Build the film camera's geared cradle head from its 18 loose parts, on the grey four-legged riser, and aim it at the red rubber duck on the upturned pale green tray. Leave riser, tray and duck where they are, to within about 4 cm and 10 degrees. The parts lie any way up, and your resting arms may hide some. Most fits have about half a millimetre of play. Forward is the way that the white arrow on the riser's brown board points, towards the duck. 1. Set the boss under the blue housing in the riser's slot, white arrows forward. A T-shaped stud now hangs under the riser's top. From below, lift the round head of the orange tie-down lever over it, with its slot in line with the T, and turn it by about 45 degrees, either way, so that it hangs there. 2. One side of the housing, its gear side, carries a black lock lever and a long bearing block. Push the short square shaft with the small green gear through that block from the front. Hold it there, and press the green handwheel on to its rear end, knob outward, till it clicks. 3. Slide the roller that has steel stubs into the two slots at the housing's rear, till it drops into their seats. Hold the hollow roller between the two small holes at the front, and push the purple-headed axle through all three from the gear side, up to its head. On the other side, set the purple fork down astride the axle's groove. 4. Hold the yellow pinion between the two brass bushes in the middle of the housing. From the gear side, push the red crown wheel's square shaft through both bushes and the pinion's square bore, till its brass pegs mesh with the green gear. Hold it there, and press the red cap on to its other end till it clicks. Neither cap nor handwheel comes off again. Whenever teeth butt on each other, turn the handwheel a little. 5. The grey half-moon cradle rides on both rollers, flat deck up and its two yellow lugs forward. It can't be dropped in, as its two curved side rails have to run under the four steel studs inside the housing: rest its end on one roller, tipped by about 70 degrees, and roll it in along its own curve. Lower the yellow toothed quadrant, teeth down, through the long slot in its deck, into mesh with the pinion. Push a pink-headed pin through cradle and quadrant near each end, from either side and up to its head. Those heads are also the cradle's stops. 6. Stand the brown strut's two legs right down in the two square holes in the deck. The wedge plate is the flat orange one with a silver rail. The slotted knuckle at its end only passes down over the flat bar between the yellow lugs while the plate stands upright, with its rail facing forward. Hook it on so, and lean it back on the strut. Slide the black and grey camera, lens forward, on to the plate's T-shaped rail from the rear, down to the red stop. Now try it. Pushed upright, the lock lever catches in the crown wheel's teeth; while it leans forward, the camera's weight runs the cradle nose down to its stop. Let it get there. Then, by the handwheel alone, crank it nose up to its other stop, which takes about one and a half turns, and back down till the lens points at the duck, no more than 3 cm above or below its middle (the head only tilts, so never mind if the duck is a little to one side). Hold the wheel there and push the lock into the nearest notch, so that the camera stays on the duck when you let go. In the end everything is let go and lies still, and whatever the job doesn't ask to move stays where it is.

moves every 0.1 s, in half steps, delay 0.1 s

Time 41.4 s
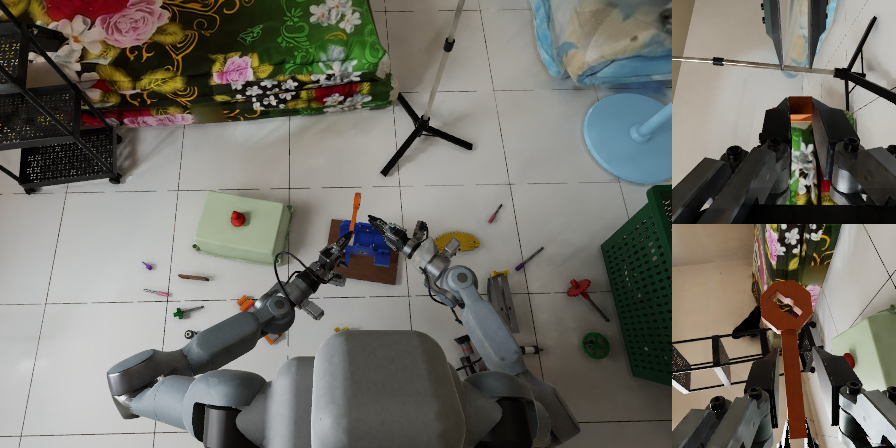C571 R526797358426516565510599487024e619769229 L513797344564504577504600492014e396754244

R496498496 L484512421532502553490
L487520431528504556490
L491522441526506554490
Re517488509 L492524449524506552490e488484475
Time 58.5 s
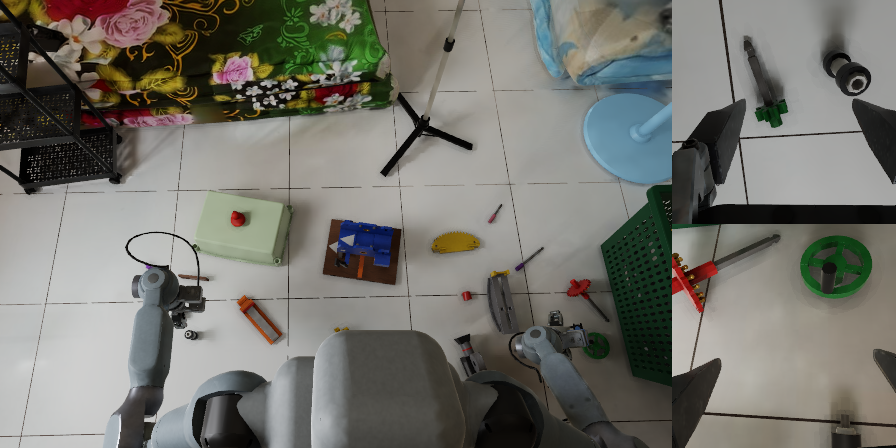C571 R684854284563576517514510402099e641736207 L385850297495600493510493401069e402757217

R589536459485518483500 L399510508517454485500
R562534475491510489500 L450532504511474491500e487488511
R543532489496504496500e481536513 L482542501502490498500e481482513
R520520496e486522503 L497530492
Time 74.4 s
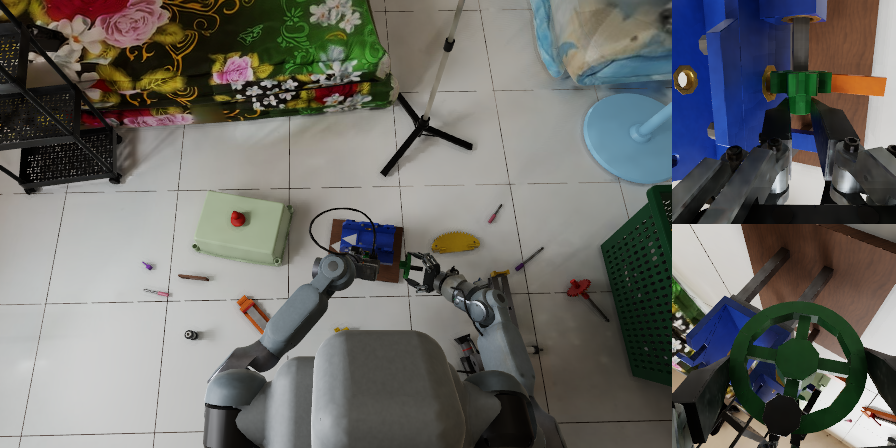C571 R557845337437557553489562422084e613769214 L523843341526589538491541409014e445783247

L494506498494500502490
L494508500494500502490
L494510498
L494508498
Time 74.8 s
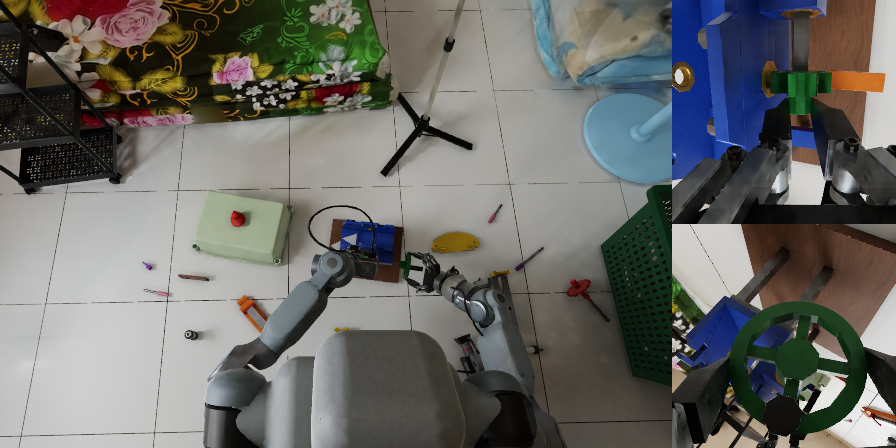C571 R557845337437557553489562422084e613769214 L522843341526590535490539408014e445783248

L494508498
L494508498
L494508498
L494508498
L494508498
L494508498
L494508498
L494508498
L494508498
L494508498
L494508498
L494508498
L494510498494500504490
L492512499490500503490
L496512500492500503490
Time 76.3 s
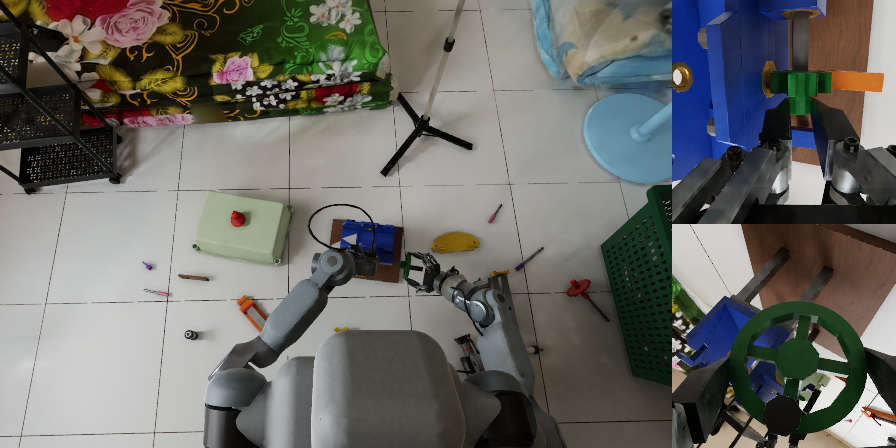C571 R557845337437557553489562422084e613769214 L522843341525591533490536407014e445783249

L498510502
L500510500
L500508498
L502510496
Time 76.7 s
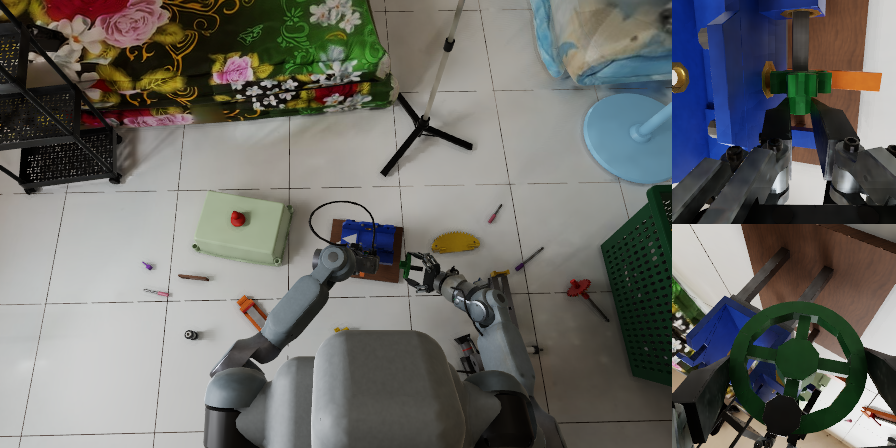C571 R557845337437557553489562422084e613769214 L522843341524592531490534406014e446783251

L502510494
L504512494
L504512494
L506514496
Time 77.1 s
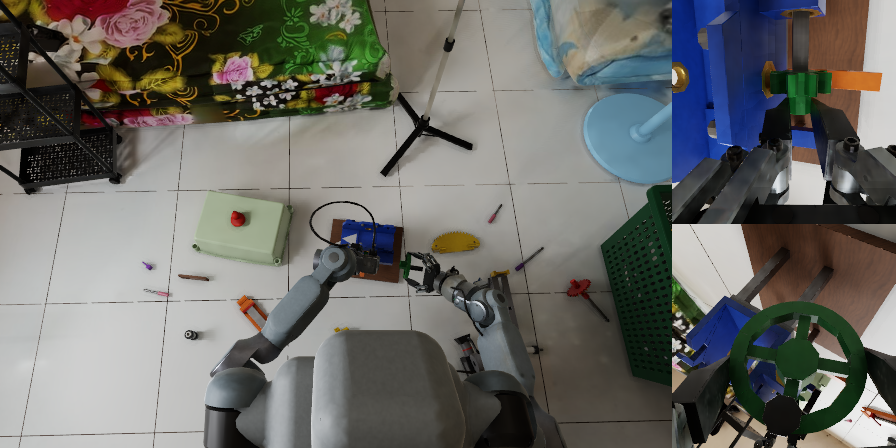C571 R557845337437557553489562422084e613769214 L522843341524592531490534407014e446783251

L508514497
L508514499
L510512499
L512512499
L512510499
L514510497
L514512495
L514512497e500500504
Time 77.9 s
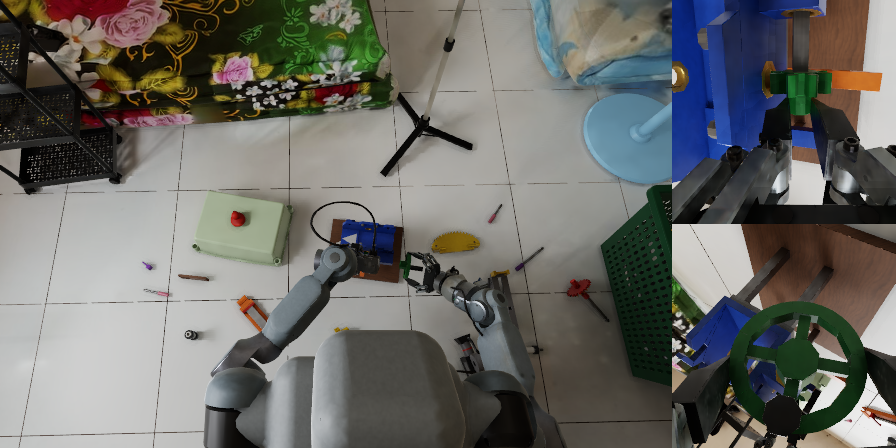C571 R557845337437557553489562422084e613769214 L522843341523592531490534406014e447783252

L514510497e500500506
L514510497
L514510497
L514510495
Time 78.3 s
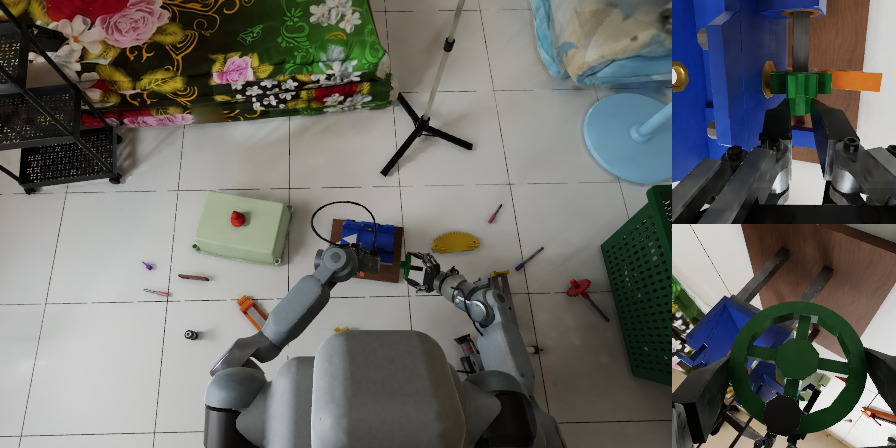C571 R557845337437557553489562422084e613769214 L522843341523592531490534406014e446782252

L514510495
L514510497
L514510497
L514510495
L514510495
L514510497
L514510497
L514510495
L508512497500502500490
L504512498502500500490
L500512498
L498512498
L496512500502500502490
L494512500
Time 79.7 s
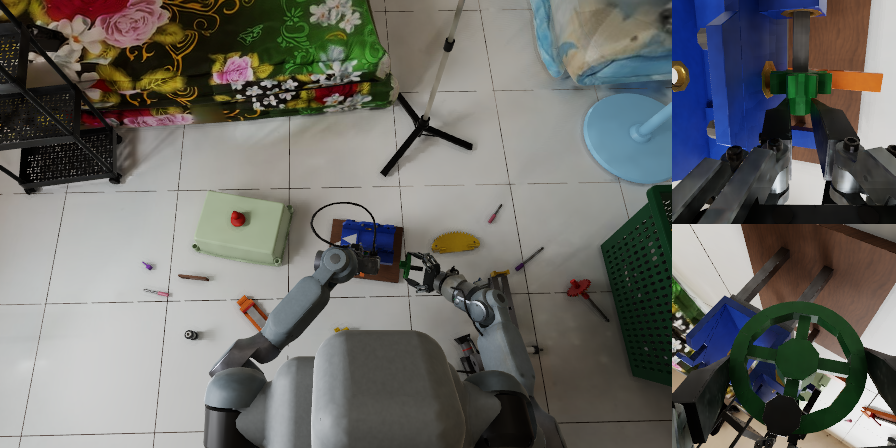C571 R557845337437557553489562422084e613769214 L522843341523592532491535407014e446782252

L498510500
L500510502
L500508500
L502508498
L502508496
